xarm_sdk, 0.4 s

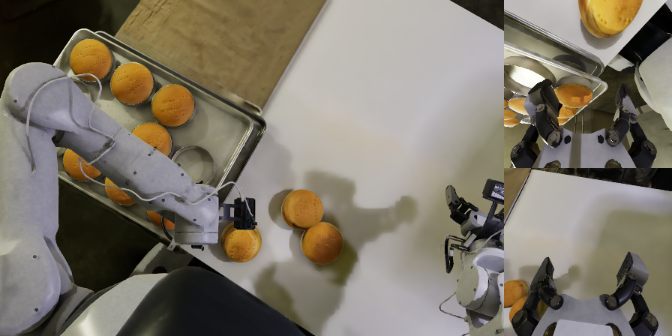R 553 -349 179, 78 21 -59, 24 -97 -2, 119. L 194 135 92, -6 7 -100, -85 -53 2, 100. Camera 227 11 1155, 13 8 -99, 52 -85 0
right.set_servo_cartesian([552.7, -348.6, 178.8, -178.5, -54.0, 12.9])
right.set_gripper_position(840)
left.set_servo_cartesian([193.6, 134.5, 92.3, 179.0, 5.4, -58.3])
left.set_gripper_position(709)

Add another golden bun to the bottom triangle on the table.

right.set_gripper_position(850)
left.set_servo_cartesian([189.9, 176.9, 101.4, 179.7, 7.9, -51.6])
left.set_gripper_position(711)
